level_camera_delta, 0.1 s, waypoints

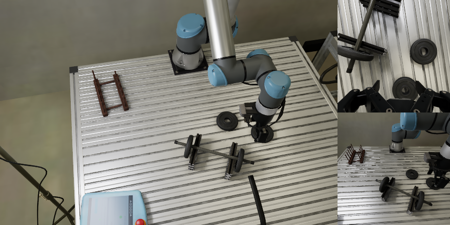R 335 1046 593, 0 100 0, -2 0 100, 88. Camera 1126, 0 84 55, 100 0 0

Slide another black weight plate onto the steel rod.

R531531531500496500501
